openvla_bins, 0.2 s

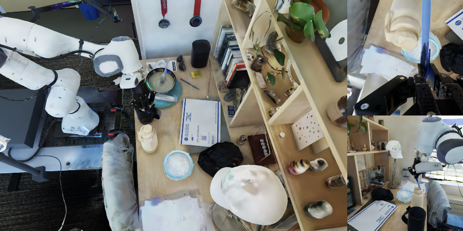R -123 -20 1038, 23 79 56, 83 -46 31, 13. Camera 1266, 0 -45 -89

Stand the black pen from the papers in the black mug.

122 113 145 108 143 127 0
